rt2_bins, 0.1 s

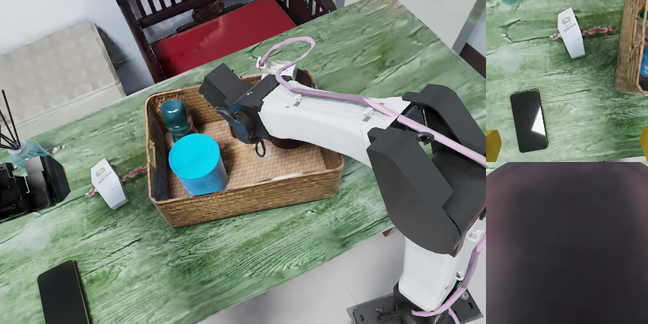R 406 -135 127, 54 -46 -70, -58 -81 8, 92. L 276 280 303, 43 0 -90, 3 -100 1, 94. Camera -6 -1 710, 49 -4 -87, -28 -95 -11

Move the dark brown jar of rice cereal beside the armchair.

0 123 130 135 128 131 130 61 128 128 128 128 128 128 0
